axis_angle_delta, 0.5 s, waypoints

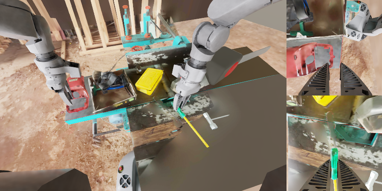R 353 -148 89, -20 11 -98, 41 -89 -18, 19. L 399 405 111, -14 12 -98, -95 -28 10, 35. Base. Head 0 54. Camera 58 26 599, 59 0 -80, -2 -100 -2

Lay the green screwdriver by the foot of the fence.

right position: 10.2 -1.1 8.2; rotation: -0.35 -0.31 0.89 22.1; gripper: 0.0
left gripper: 3.5
base: 0.0 0.0 0.0
head: 0.0 -0.1
